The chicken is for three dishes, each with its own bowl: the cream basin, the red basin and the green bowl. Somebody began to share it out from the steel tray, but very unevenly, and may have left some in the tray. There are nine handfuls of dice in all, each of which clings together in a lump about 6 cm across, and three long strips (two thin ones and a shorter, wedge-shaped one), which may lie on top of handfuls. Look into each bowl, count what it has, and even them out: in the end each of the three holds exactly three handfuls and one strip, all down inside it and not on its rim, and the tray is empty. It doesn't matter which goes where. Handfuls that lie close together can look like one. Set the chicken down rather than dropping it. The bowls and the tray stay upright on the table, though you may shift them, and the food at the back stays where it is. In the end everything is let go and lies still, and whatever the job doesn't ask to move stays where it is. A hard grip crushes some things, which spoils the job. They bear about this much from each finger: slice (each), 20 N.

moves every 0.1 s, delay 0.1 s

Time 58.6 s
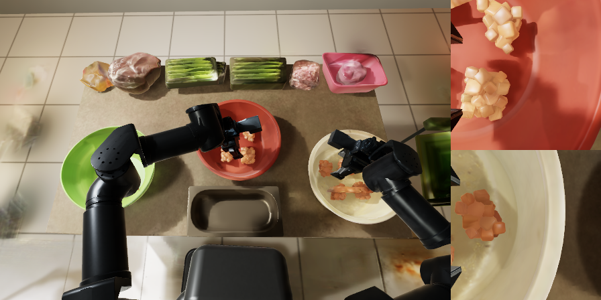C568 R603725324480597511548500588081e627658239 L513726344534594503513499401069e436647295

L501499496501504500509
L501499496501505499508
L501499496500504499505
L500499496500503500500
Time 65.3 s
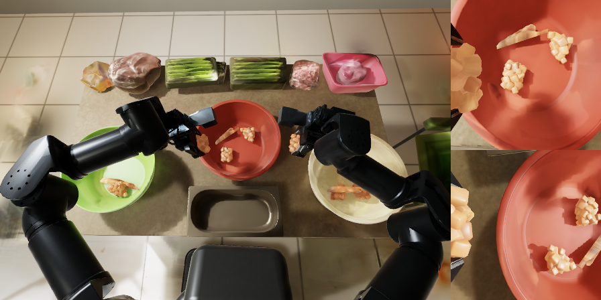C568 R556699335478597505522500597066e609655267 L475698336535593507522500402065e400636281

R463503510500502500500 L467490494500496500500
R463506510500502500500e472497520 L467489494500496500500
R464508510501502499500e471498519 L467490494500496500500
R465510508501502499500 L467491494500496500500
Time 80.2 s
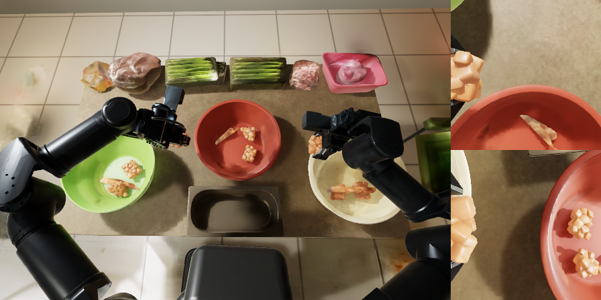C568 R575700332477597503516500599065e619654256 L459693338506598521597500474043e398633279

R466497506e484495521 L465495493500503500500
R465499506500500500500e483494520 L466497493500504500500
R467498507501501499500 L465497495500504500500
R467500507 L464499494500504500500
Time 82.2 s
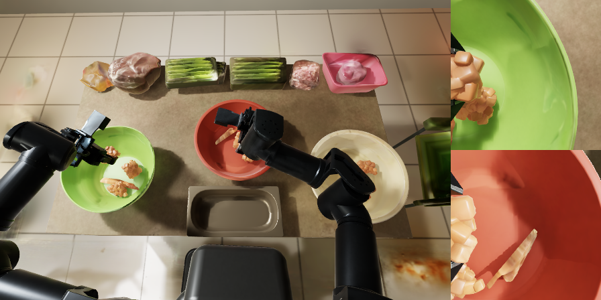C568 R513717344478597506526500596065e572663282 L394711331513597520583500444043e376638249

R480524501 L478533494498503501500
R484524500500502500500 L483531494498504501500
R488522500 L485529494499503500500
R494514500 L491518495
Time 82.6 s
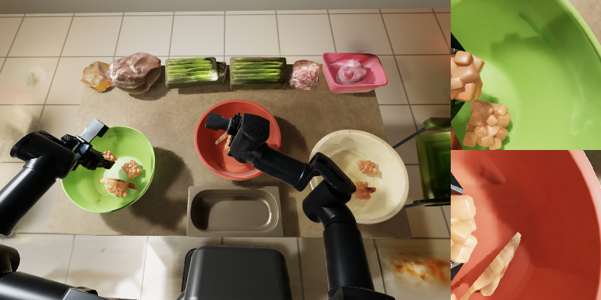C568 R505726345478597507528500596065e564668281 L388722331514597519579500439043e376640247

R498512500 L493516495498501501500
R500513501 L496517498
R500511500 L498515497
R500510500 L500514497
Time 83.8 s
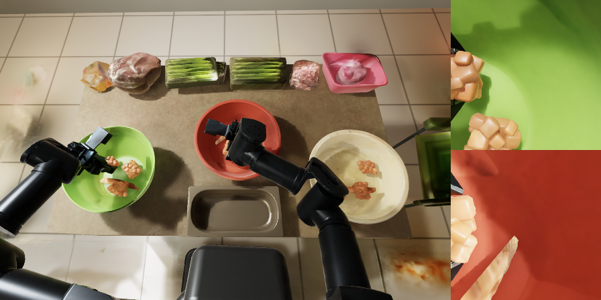C568 R504737345478597507529500596065e561671280 L385734330514597518578501438043e376643249

R501504500500500499515 L500506498499501500515
R500502501500500499511 L500505498499500500511
R501502501 L500505497
R501501501 L500504497
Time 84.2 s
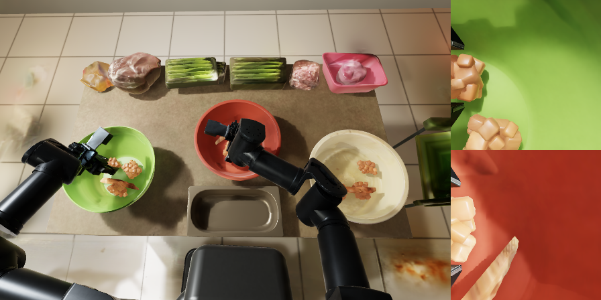C568 R504738344478597506529500596078e561671280 L385735330514597518578500438056e377643249

R502501501 L500503497
R501501501 L500503497
L500503498
L500502499
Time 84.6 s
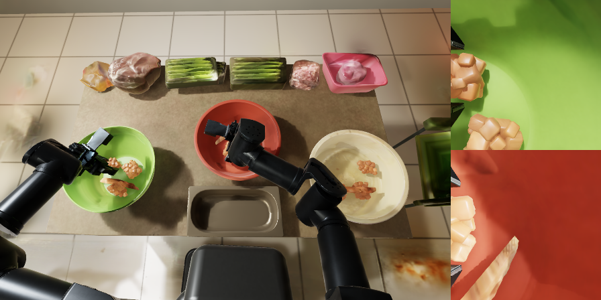C568 R504738345478597506529500596078e561671280 L385735330514597518578500438056e377643249

hold
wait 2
R500489500 L500490500
R500478500 L500479500
R505464500 L501459502
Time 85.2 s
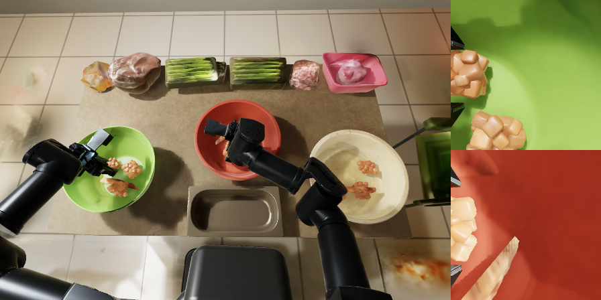C568 R504735344479598506529500596078e561670280 L385734329514598516578499438056e376642249

R511456500 L501447502
R516465501 L504449502
R519477500 L507456499
R521485497 L508460496
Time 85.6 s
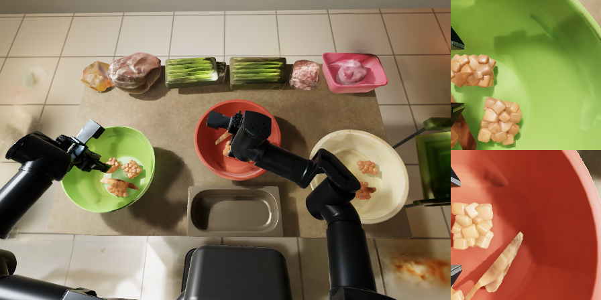C568 R508721344478597507529500596078e567664283 L386717327514598516578499438056e375639245

R513491498 L505475499
R514491498 L504474499502500500512
R519489496 L505468496501500500512
R522488498 L505464499502500500508
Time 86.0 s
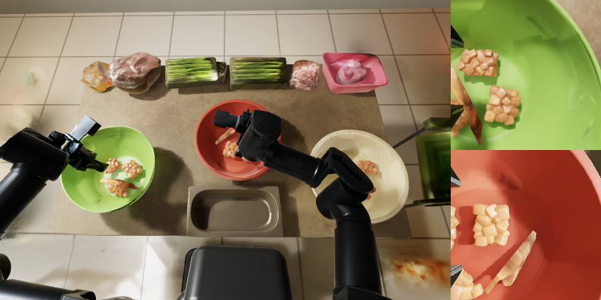C568 R514717343479597506528500596078e574662282 L389706325514598516578499438063e374636243

R524485497 L505467498502500500514
R527482496 L504467497502500500513
R531480497 L502478500502501500508
R531480496 L501491502
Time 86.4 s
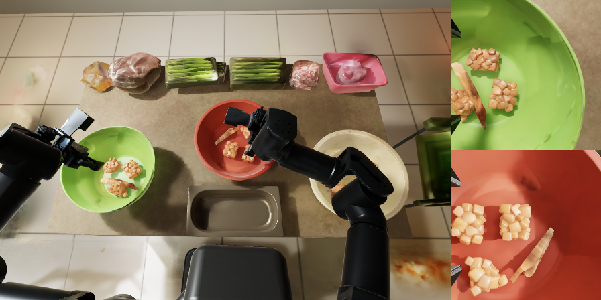C568 R524711341479597506528500596078e583659281 L390694324514598517578499438079e373635241

R530480496 L500498500
R529480496
R526482497 L500498500
R523484498 L500498501
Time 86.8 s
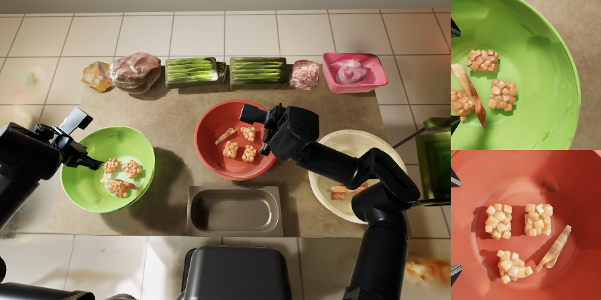C568 R535704339479598506529500596078e593654278 L390693324514597517578500437079e373634241

R513491499
R511492499
R511492497
R510493498
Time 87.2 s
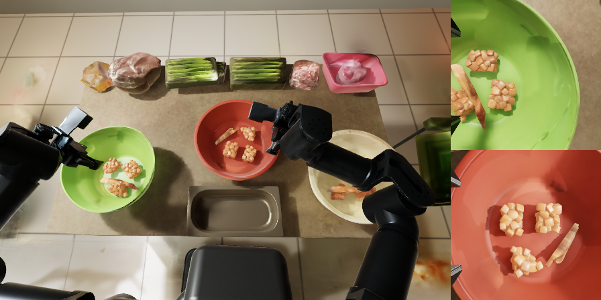C568 R541700338479598506529500596078e598652276 L391693324514597518578500437079e373634241

R508494498e509492496
R508494498
R509494500
R507496499
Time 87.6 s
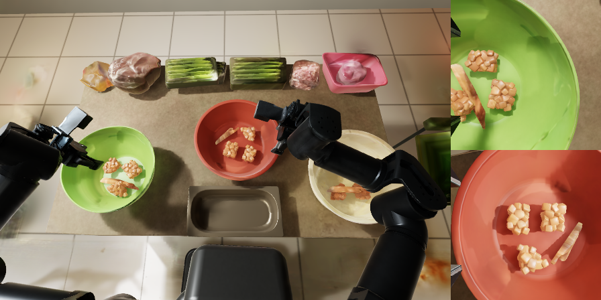C568 R544698338479597507529500596078e601649275 L391693324514597518578500437079e373634241

R506496498
R506496498
R506497498
R506497498
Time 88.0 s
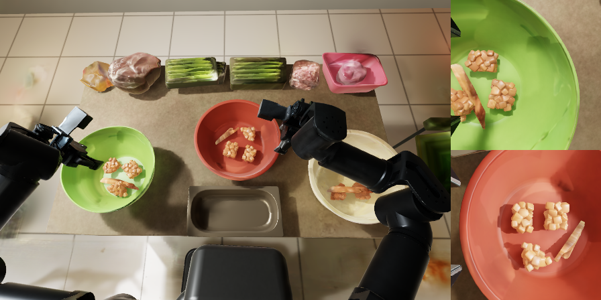C568 R546696337479597507529500596078e602648274 L391693324514597518578500437079e373634241

R504497498
R501498498
R500500498
hold
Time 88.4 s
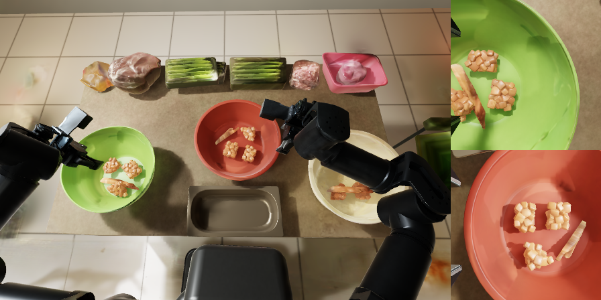C568 R547695337479597507529499596078e603648274 L391693324514597518578500437079e373634241

hold
hold
hold
hold
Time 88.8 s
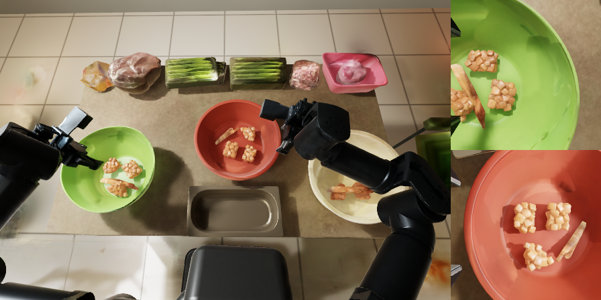C568 R547695337479597507529500596078e604648273 L391693324514597518578500437079e373634241

hold
hold
hold
hold
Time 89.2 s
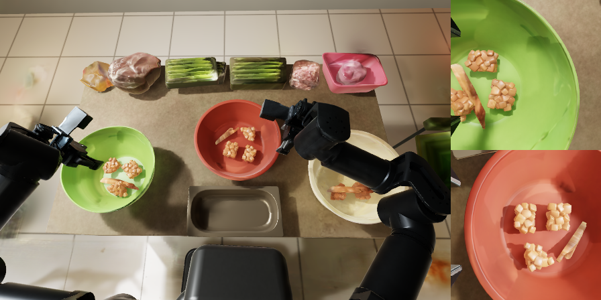C568 R547696337479597507529500596078e604648273 L391693324514597518578500437079e373634241

hold
hold
hold
hold
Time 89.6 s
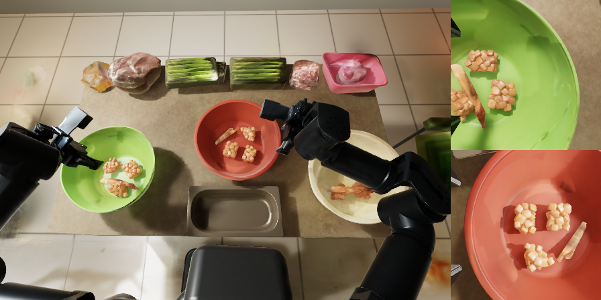C568 R547696337479597506529500596078e604648273 L391693324514597518578500437079e373634241

done
